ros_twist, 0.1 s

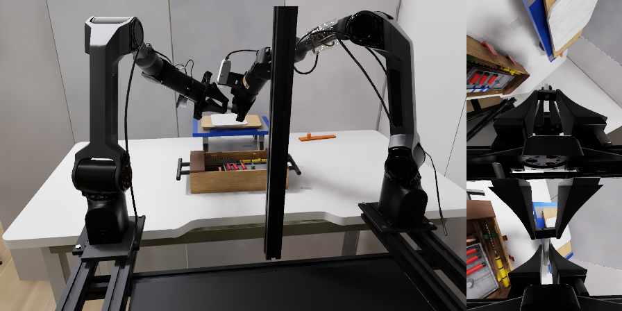R 387 7 186, 66 27 -70, 75 -24 61, 10. L 391 43 195, 15 -84 -52, 76 -24 60, 32. Camera -617 126 475, 91 -10 -40, -11 -99 0

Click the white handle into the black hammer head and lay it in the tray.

right_twist: {linear: {x: -0.004, y: 0.006, z: 0.005}, angular: {x: 0.00, y: 0.00, z: 0.00}}
right_gripper: {position: 0.000}
left_twist: {linear: {x: 0.000, y: 0.000, z: 0.000}, angular: {x: 0.00, y: 0.00, z: 0.00}}
left_gripper: {position: 0.000}
